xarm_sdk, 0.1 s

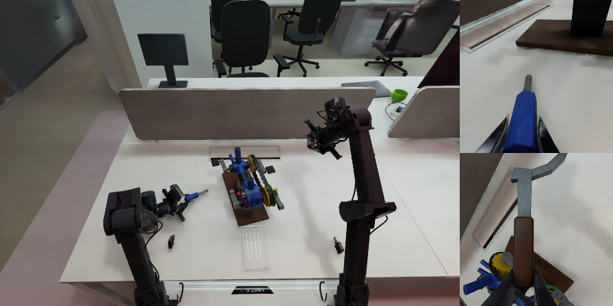R 458 -235 293, 43 17 -88, -66 -61 -44, 18. L 394 243 35, 60 -73 -32, -79 -60 -11, 23. Camera -120 72 890, 67 0 -74, -1 -100 0
right.set_servo_cartesian([457.5, -235.3, 293.4, -153.5, -8.8, -51.9])
right.set_gripper_position(172)
left.set_servo_cartesian([394.0, 243.1, 34.9, -160.7, -70.0, -71.0])
left.set_gripper_position(223)

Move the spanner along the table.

right.set_servo_cartesian([469.4, -275.6, 280.4, -159.1, -15.8, -54.0])
right.set_gripper_position(0)
left.set_servo_cartesian([393.1, 242.7, 32.6, -162.3, -70.1, -69.5])
left.set_gripper_position(0)
